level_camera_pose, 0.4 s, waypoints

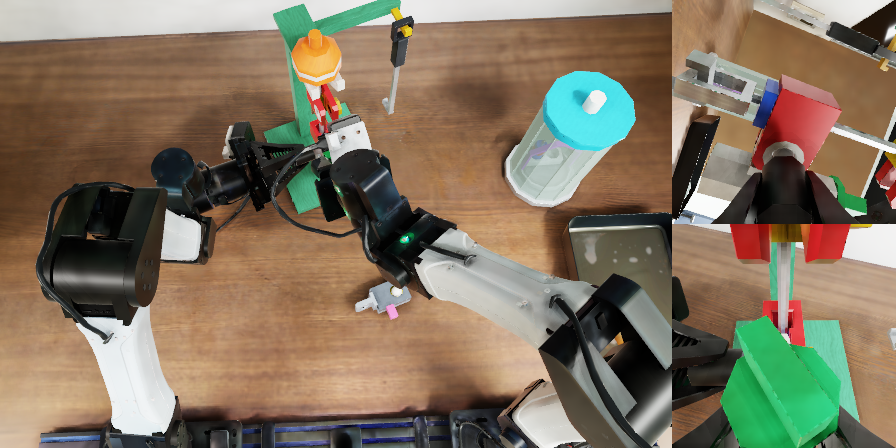R -8 721 382, -31 50 81, 93 -2 37, 33. L -65 744 400, 92 -1 38, -15 -92 35, 22. Camera 890, -1 93 36, 100 1 0
R498680346469550581593498537033 L484686350592499538485408535022

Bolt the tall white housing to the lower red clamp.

R498680345469551580593499537000 L485686351592499538484408535000
